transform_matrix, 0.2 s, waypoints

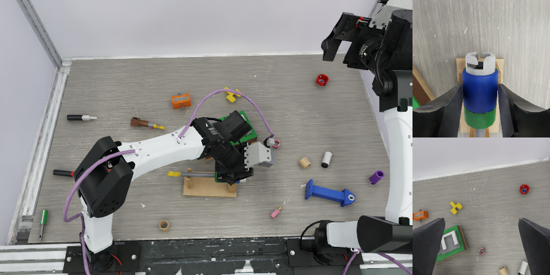R 367 -307 421, 94 4 -34, -3 -98 -21, 88. L 208 -66 88, -4 -50 -87, -100 7 0, 41. Camera -182 16 959, 51 -1 -86, -3 -100 -1
right matrix: 0.338 -0.030 0.940 0.367 -0.205 -0.978 0.043 -0.307 0.918 -0.207 -0.337 0.421; gripper: 0.088
left matrix: -0.063 -0.997 -0.037 0.208 -0.865 0.073 -0.496 -0.066 0.497 0.000 -0.867 0.088; gripper: 0.041

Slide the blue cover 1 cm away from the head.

right matrix: 0.338 -0.030 0.941 0.367 -0.205 -0.978 0.042 -0.307 0.918 -0.207 -0.337 0.421
left matrix: -0.070 -0.997 -0.036 0.209 -0.856 0.079 -0.511 -0.077 0.512 -0.005 -0.859 0.089; gripper: 0.030
